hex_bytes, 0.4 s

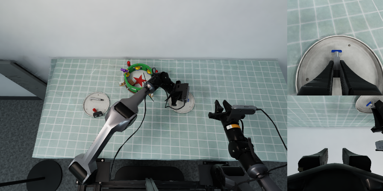R 351 680 249, 2 39 92, -100 0 2, 29. L 220 827 329, 64 75 -17, -26 0 -97, 9. Camera 851, 0 92 39, 100 0 0

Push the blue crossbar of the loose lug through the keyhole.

800800800800800800B2984D83A6D39736545D8FFF
